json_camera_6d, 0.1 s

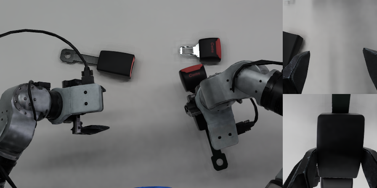R 124 24 913, -3 18 98, -96 28 -8, 50. L -75 29 881, 71 9 70, 8 98 -20, 67. Camera 964, 0 -20 -98
{"right": {"position": [0.124, 0.024, 0.913], "rotation": [0.288, 0.943, -0.164, -0.957, 0.278, -0.080], "gripper": 0.050}, "left": {"position": [-0.075, 0.029, 0.881], "rotation": [0.700, -0.194, -0.687, 0.075, 0.977, -0.200], "gripper": 0.067}}

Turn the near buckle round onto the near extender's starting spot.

{"right": {"position": [0.132, 0.028, 0.916], "rotation": [0.749, 0.651, -0.128, -0.663, 0.735, -0.145], "gripper": 0.034}, "left": {"position": [-0.075, 0.029, 0.881], "rotation": [0.700, -0.193, -0.687, 0.074, 0.977, -0.199], "gripper": 0.068}}
